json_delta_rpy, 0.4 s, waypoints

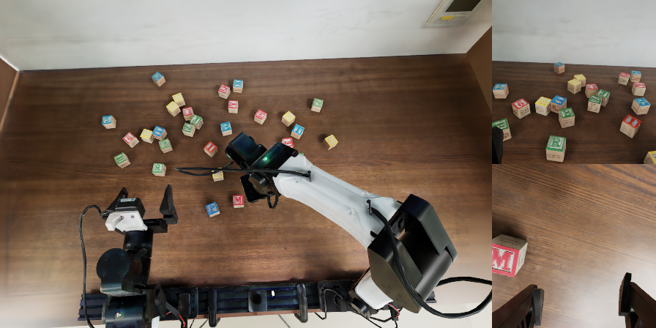R 271 -27 89, 13 1 -99, 30 -95 3, 56. L 245 248 185, 99 0 -11, 1 -100 7, 102. Camera 70 25 794, 36 -1 -93, -4 -100 0

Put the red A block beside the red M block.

{"right": {"position": {"x": 1.8, "y": -113.3, "z": 8.3}, "rotation": {"roll": -1.7, "pitch": 3.8, "yaw": 35.5}, "grip": 0.61}, "left": {"position": {"x": 0.0, "y": 0.0, "z": 0.2}}}
